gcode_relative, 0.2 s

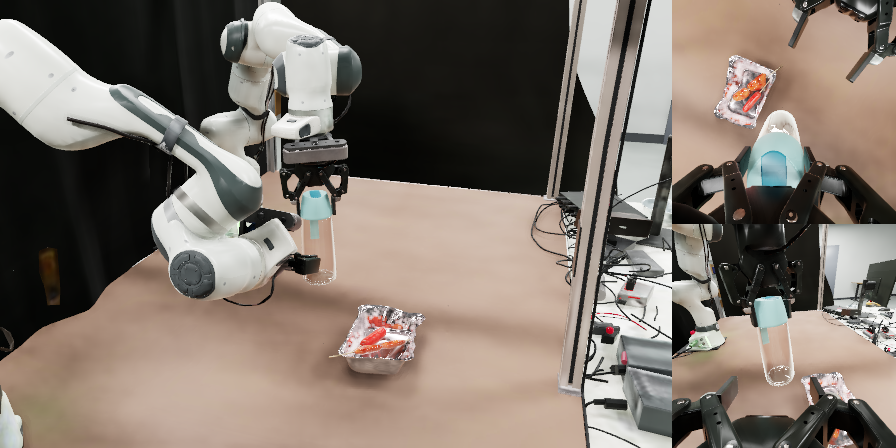R 434 -126 269, 5 94 -33, 99 -8 -6, 88. L 434 5 309, 3 1 -100, -90 -43 -3, 70. Camera 831 -1093 759, -28 88 -38, 95 31 0

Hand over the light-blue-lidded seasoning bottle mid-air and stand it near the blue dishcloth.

T1 G91 G1 X-1.5 Y4.8 Z-2.5 A0.9 B-0.6 C0.7 S87.6
T2 G91 G1 X0.8 Y-6.3 Z0.1 A0.2 B0.0 C0.0 S29.9
